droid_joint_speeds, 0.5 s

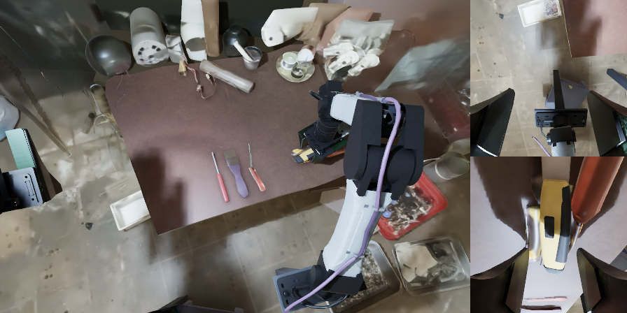R joints -21 130 81 -40 8 54, 356 -350 27, -3 -13 -99, -97 -25 6, 57. L joints 10 84 109 -86 6 10, 274 257 406, 48 -3 -87, -3 -100 1, 87. Camera 93 -34 800, 37 -9 -93, -25 -97 0

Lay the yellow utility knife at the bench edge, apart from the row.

[0.00, 0.00, 0.00, 0.00, 0.00, 0.00, 0.34, 0.00, 0.00, 0.00, 0.00, 0.00, 0.00, 0.00]
